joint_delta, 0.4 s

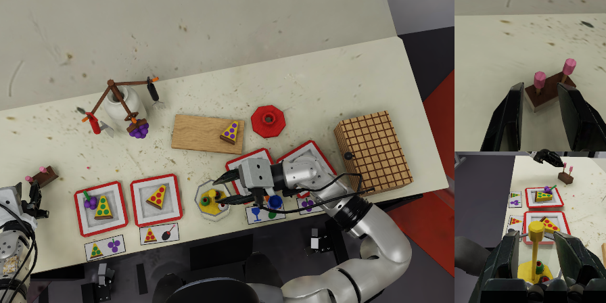R joints -32 -67 27 -18 53 7 55, 227 -43 138, 2 95 -31, 100 -2 0, 30. L joints -45 91 -85 15 -103 -22 -8, 333 345 61, 89 -3 -45, -3 -100 0, 27. Camera 68 -26 935, 28 -6 -96, -20 -98 0

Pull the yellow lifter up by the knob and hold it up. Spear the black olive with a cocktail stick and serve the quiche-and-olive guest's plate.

R488521519487486516475499 L545449597561541544500503
